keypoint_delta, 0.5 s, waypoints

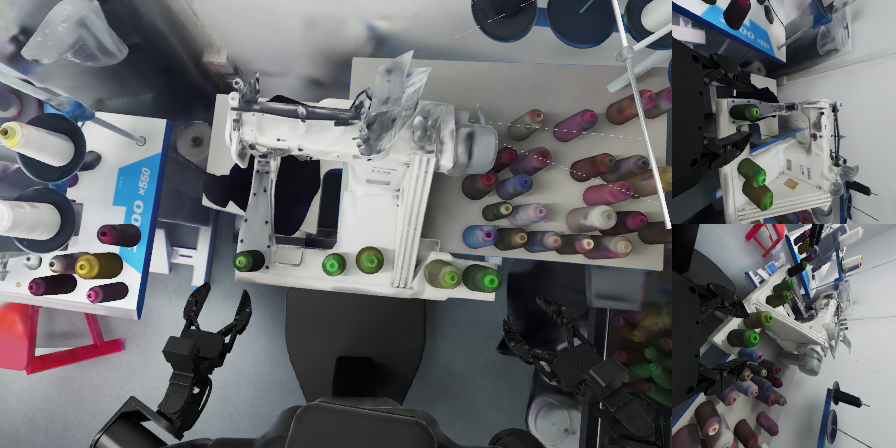R 336 838 -123, -46 59 67, 82 0 57, 76. L -274 856 -84, 14 59 80, 98 0 -18, 75. Camera 1202, -5 100 7, 100 5 0

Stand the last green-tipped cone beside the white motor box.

done
